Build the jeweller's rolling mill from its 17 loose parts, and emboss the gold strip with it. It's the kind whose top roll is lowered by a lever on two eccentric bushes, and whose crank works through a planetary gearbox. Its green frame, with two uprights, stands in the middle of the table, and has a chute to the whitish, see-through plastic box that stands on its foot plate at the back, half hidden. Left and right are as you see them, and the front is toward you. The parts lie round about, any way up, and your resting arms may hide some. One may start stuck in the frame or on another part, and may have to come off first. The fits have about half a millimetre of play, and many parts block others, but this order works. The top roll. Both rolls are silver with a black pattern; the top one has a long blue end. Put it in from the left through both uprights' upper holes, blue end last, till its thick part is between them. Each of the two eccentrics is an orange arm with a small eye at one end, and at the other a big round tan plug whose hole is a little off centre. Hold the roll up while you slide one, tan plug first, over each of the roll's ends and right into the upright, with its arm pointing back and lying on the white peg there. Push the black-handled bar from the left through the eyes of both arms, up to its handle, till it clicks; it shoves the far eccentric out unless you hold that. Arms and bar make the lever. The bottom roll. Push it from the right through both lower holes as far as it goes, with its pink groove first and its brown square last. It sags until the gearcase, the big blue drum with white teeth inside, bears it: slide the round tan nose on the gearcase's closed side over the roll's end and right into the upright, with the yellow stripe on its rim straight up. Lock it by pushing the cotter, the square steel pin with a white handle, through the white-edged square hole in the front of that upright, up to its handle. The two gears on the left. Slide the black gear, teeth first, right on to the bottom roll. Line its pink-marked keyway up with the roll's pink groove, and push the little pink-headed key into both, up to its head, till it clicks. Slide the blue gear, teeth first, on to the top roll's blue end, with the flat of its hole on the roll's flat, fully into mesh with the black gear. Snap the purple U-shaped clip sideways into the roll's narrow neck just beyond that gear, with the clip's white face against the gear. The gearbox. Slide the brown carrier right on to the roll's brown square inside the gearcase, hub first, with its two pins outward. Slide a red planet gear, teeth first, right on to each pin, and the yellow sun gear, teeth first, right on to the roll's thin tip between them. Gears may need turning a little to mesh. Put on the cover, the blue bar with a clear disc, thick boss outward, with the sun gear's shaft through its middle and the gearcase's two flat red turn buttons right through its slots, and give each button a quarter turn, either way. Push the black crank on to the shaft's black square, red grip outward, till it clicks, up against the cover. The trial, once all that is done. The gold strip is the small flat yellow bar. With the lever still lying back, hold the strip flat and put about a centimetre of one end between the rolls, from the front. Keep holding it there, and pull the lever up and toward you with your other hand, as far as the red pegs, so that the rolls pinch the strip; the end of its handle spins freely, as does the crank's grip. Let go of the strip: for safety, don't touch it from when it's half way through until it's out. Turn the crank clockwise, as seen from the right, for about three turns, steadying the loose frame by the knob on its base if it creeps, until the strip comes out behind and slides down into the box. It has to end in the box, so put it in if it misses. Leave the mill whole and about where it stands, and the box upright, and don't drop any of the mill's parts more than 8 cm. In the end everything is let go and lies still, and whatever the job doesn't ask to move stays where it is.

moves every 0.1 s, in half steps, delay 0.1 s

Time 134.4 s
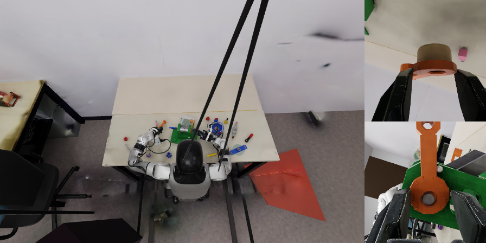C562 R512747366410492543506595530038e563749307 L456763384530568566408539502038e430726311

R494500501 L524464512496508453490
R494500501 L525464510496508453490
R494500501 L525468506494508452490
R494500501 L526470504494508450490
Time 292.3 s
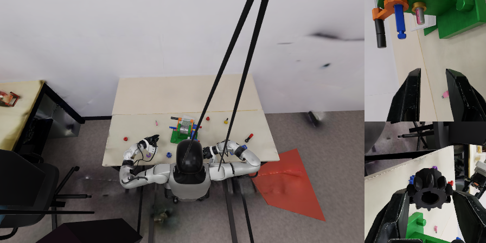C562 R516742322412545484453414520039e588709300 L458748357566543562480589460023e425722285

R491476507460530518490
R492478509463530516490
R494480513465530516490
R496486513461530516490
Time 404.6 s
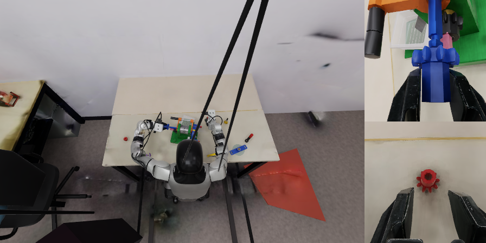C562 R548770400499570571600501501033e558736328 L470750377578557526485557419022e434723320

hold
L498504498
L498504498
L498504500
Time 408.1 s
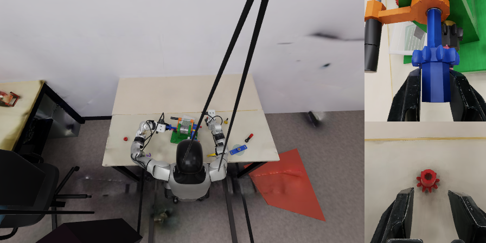C562 R548770400499570571600501501033e558736328 L475750376578558526485556419022e433723319

L507500497
L511502498
L513502498
L511500498
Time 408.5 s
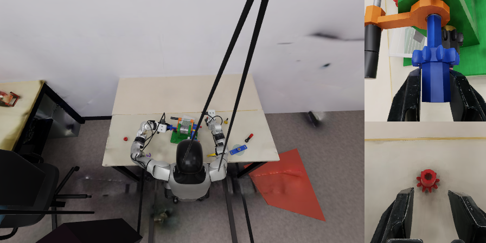C562 R548770400499570571600501501033e558736328 L476750375577558526485556419022e433723319

L513500496500502500490
L515500496
L513500498
L514502498
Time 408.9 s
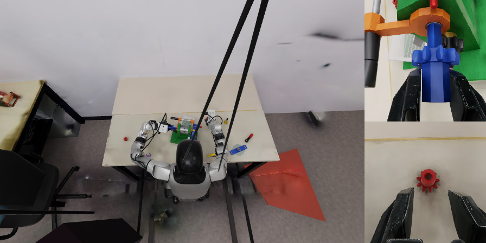C562 R548770400499570571600501501033e558736328 L478750375577558526485556419022e433723319

L517502497502500498490
L515500496
L513500496
L511500498
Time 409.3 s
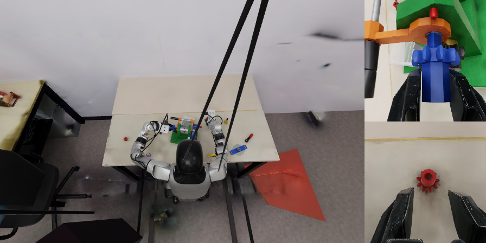C562 R548770400499570571600501501033e558736328 L481750374578557526485557419022e433723319

L511500498
L511500498
L513500498
L515500496
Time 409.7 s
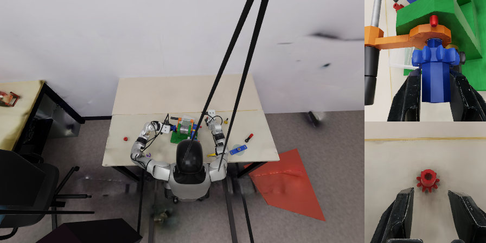C562 R548770400499570571600501501033e558736328 L482750374578557526485557419022e433723319

L517500497
L519500495
L517500497500502498490
L513500496
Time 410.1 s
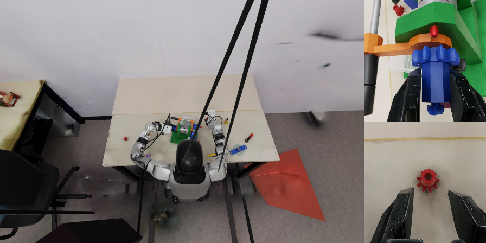C562 R548770400499570571600501501033e558736328 L484750374578557527485557419022e433724319

L506500499
L506500499
L507500497
L507500497
L506500499
L506498499
L507500497
L507500497
L506498499
L507500497
L507500497
L506500499
L507500497
L507498497
L506498499
L506500499
L502500498
L500502500500500500490
L500502500500500500514
L500502500500500500514
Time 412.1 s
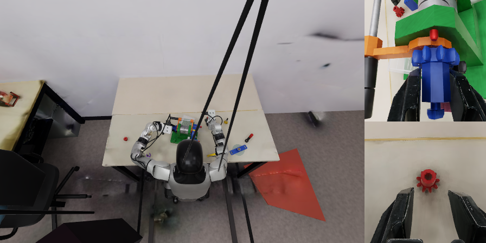C562 R548770400499570571600501501033e558736328 L484750374578557527485557419023e433724319

L500502500500500500511
hold
hold
hold
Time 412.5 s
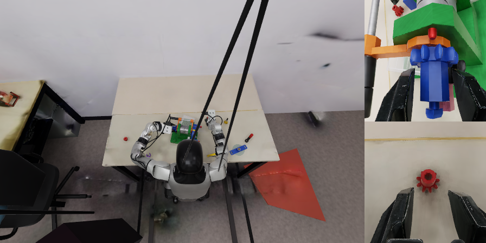C562 R548770400499570571600501501033e558736328 L484751374577557527485557419034e433724318

hold
L490490496
L479484492
L473476489
L473472489
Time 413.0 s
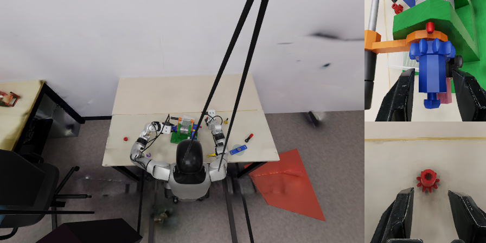C562 R548770400499570571600501501033e558736328 L481749373577558527485557419034e432723317

L473470489
L471472489
L471472489
L469472491
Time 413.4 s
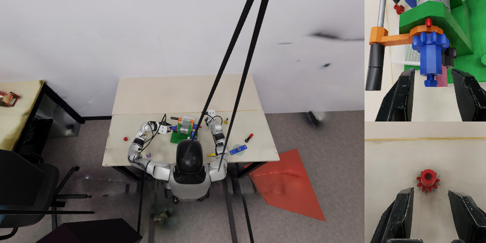C562 R548770400499570571600501501033e558736328 L477745371577558526485557419034e430720315

L458490475505502505509
L446506460512506512509
L444516450518510515505
L467504466517510509500
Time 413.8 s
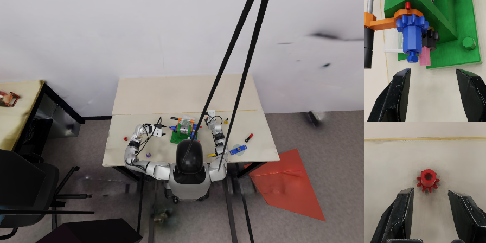C562 R548770400499570571600501501033e558736328 L468746366574561527481558421042e427717309

L465506466516512513500
L456512460518512515500
L441522451519512519500
L460508471516510513500
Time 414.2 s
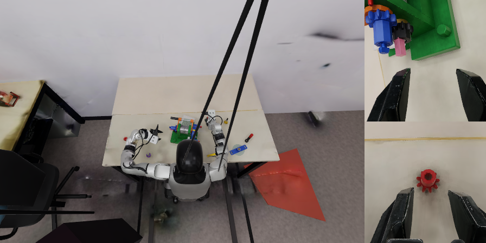C562 R548770400499570571600501501033e558736328 L459750356570566527469562428042e424714302

L464510472518512515500
L456518462519514519500
L452524457517514521500
L460522463523518522500
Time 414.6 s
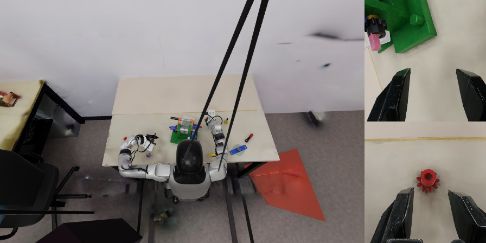C562 R548770400499570571600501501033e558736328 L452754349566570527458565436042e424712297

L462526463526522527500
L458534458523524534500
L458532462522522538500
L453532464515518543500
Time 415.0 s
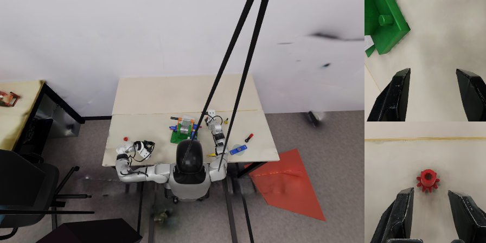C562 R548770400499570571600501501033e558736328 L446760343557577529440563452042e423714290

L448532461510512546500
L443528464504506549500
L443524466500500547500
L461514479501500533500
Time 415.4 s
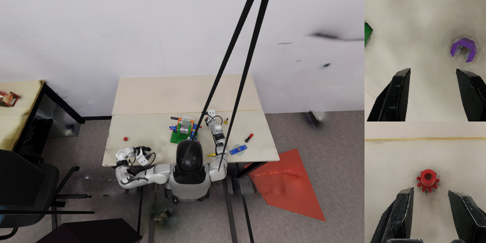C562 R548770400499570571600501501033e558736328 L437765336536588530422546457042e424719283

L472514483503500531500
L479518480504500537500
L488522478507502544500
L495520483510504546500
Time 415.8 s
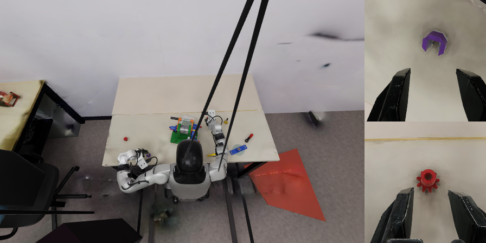C562 R548770400499570571600501501033e558736328 L433767334520592532415533459042e426721279

L504518489513506543500
L510516490512506539500
L510512490509506530500
L512512490506506525500
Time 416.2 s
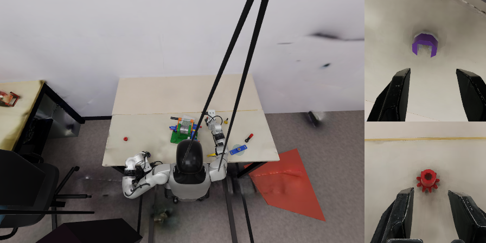C562 R548770400499570571600501501033e558736328 L434768333497591542408514464042e430728272

L514514488505506521500
L516516489503506521500
L516514489503506521500e515514486
L514512492502506514500
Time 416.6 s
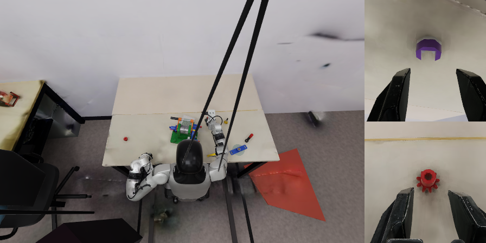C562 R548770400499570571600501501033e558736328 L436769332488588547406505467042e433732270

L512510492499504506500
L506510491
L506508491
L506508491
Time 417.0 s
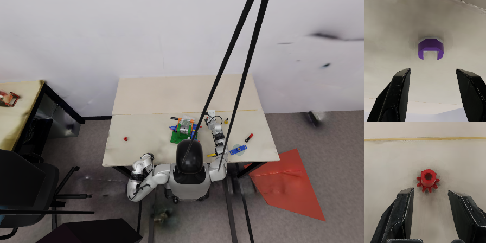C562 R548770400499570571600501501033e558736328 L437769333486586548405502468042e434733270

L506508491
L506508491
L506510491
L506510491
L506508491
L506508489
L506508491
L506508491
L504508490
L506508491
L506508491
L504508490
L506508491
L506508491
L504508490
L504508490
L506508491
L504508490
L504508490
L506508491
L504508490
L503520496
L501532504
L499540506
L500540502
L500534498494500499500
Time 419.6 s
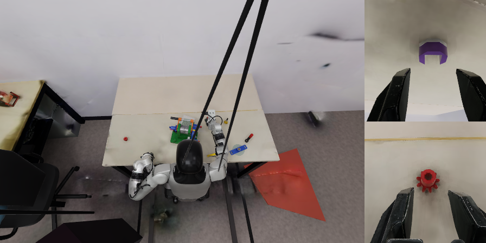C562 R548770400499570571600501501033e558736328 L436773335486586549405502468042e434735271

L503524494
L503522494
L505522497
L504526499
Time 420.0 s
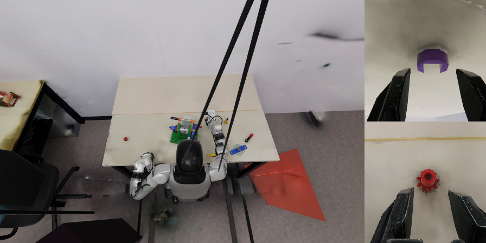C562 R548770400499570571600501501033e558736328 L435776336485586548405502467042e435737273

L502526498
L503524496
L505518493
L506514491
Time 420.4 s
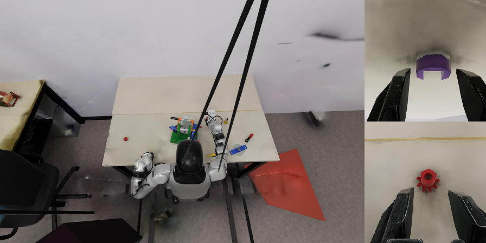C562 R548770400499570571600501501033e558736328 L435778337485586548406502467042e436738274

L508510491
L508510491
L508510491
L508510491
L508508491
L506508491
L506508491
L506508491
L506508491
L506508491
L506508491
L506508491
L506508491
L505508493
L505508493
L505506493
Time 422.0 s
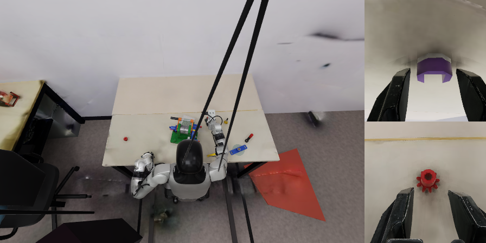C562 R548770400499570571600501501033e558736328 L435779337486587548405502468042e436739274

L505506493
L505506493
L503506492
L503506492
L503506494
L503506494
L503504494
L503504494
L505504495
L503504494498500500460
L503504494498500500460
L503504496498500500472
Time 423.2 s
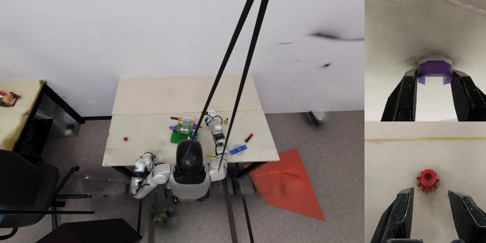C562 R548770400499570571600501501033e558736328 L435779337486587547405502468028e436739274

L505504497498500500473
L505504497498500500473
L503504494
L503504494
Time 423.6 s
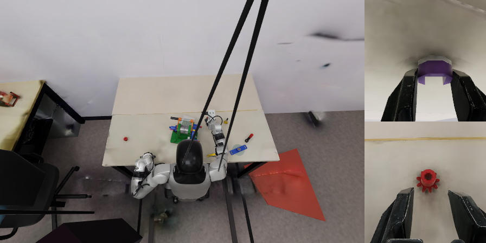C562 R548770400499570571600501501033e558736328 L435779337485587547406501467028e435738274

L503504494
L503504494
L503504494
L503504496
L503504496
L503504496
L503504494
L503504494
L503504494
L503504496
L503504496
L503504494
L503504494
L503504494
L503504496
L503504496
L503504496
L503504494
L503504494
L503504494
L503504496
L503504496
L503504496
L503480494
L503454494
L490448500500492486490
L475460504503480470490
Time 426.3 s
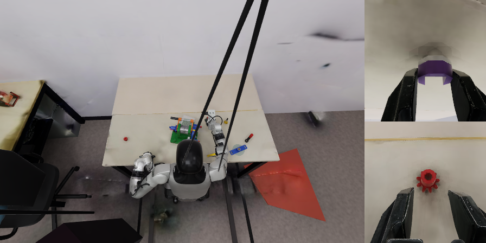C562 R548770400499570571600501501033e558736328 L435775337485587546406501467028e434736274

L463472504503472460490
L458472507503472458490
L462472510501474460490
L464474510501474460490
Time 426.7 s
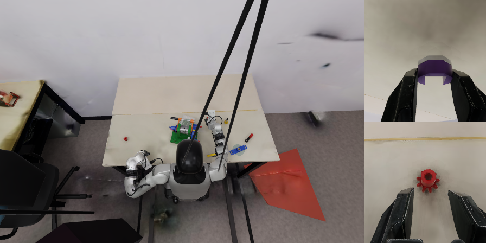C562 R548770400499570571600501501033e558736328 L428770337496589545414520454028e430731274

L470474511501472458490
L472476511501472458490
L477476514501472458490
L481476517501472458490
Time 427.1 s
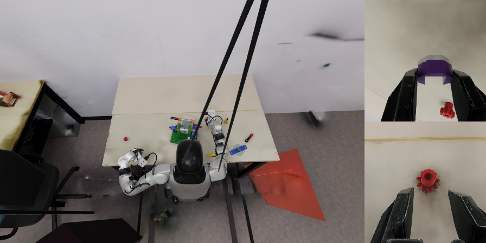C562 R548770400499570571600501501033e558736328 L423767338509589545429538441028e427726277

L491480519501472458490
L496482524501472458490
L504482527501472458490
L507484530499472457490
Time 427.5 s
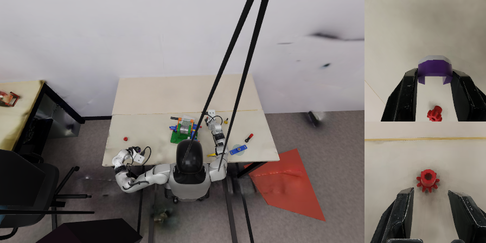C562 R548770400499570571600501501033e558736328 L421764342524585547453553429028e425722281

L509486528499472457490
L509488528499472457490
L508490524497472459490
L506492523497472461490
